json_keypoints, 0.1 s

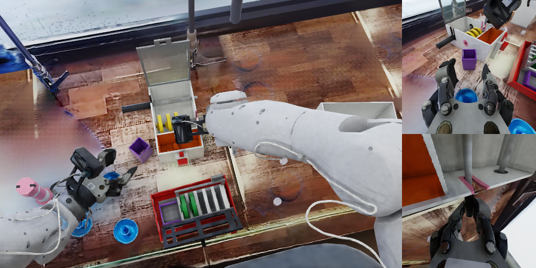R 574 -91 50, 45 -3 -89, 89 -2 45, 19. L 491 167 69, 61 -76 -25, -78 -63 0, 55. Camera 188 38 898, 37 -8 -92, -21 -98 0
{"right": {"points": [519.6, -88.0, 156.7, 556.6, -91.1, 41.0, 591.0, -91.8, 58.4]}, "left": {"points": [418.3, 258.2, 98.4, 461.6, 143.9, 68.9, 520.3, 190.9, 68.7]}}

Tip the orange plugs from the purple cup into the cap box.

{"right": {"points": [519.4, -91.8, 156.6, 564.5, -95.9, 45.1, 582.4, -96.2, 54.1]}, "left": {"points": [418.0, 258.1, 98.4, 461.1, 143.6, 68.9, 520.4, 191.2, 68.6]}}
